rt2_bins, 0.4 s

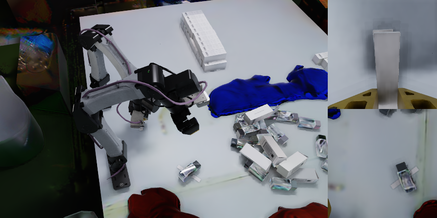R 276 -251 319, 48 0 -88, 3 -100 1, 94. L 153 -12 37, 0 0 -100, -93 38 -1, 15. Camera 38 -748 1086, 18 58 -80, 96 -29 0

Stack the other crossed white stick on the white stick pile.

0 128 128 128 128 128 128 0 128 128 122 128 128 128 228
